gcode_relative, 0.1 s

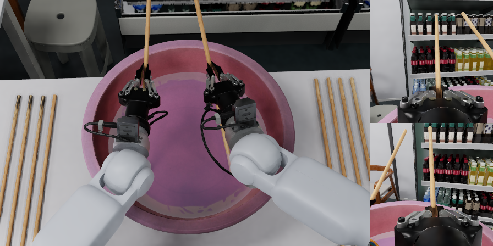R 793 -49 208, 93 20 -31, 21 -98 1, 9. L 807 101 199, 97 -15 -18, -15 -99 0, 8. Camera 167 54 1150, 45 -3 -89, -7 -100 0

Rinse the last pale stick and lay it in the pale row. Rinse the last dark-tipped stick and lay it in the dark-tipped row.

T1 G91 G1 X0.0 Y0.0 Z0.0 A0.0 B0.0 C0.0 S0.0
T2 G91 G1 X0.0 Y0.0 Z0.0 A0.0 B0.0 C0.0 S0.0
